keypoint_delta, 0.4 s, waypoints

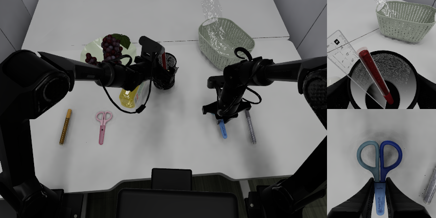R 197 647 371, 1 100 -1, 99 -1 11, 16. L 10 581 550, 51 50 70, 81 1 -59, 80. Camera 697, 1 84 54, 100 -1 0

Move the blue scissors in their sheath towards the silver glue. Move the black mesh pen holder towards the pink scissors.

R528528494516501504483501497 L499506439476502509547502469
